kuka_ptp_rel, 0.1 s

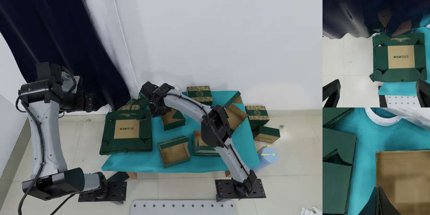R joints 47 136 125 -68 9 32, 363 45 93, 24 4 -97, 25 -97 3, 2. L joints 13 78 99 -85 7 12, 276 356 318, 45 -2 -89, 0 -100 2, 98. Camera -131 30 903, 55 1 -84, -2 -100 -2

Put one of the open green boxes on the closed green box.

R: PTP_REL {A1 -1.45, A2 -0.86, A3 0.84, A4 -1.34, A5 -1.47, A6 -5.46}
R: GRIP(0.0)
